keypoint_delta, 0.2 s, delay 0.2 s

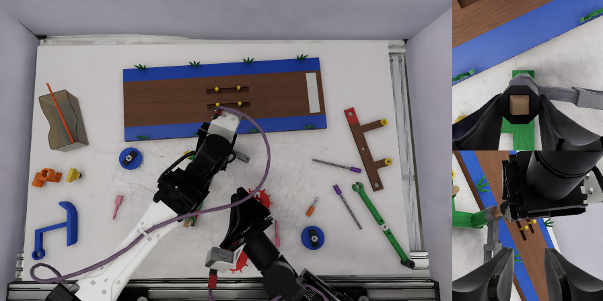R 30 637 -21, -61 18 77, 34 -82 46, 27. L -13 728 118, 26 69 67, 94 -1 -35, 26. Camera 841, 1 99 13, 100 -1 0

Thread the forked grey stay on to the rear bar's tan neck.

R500500500498504498502496502 L501520502496501501504501497
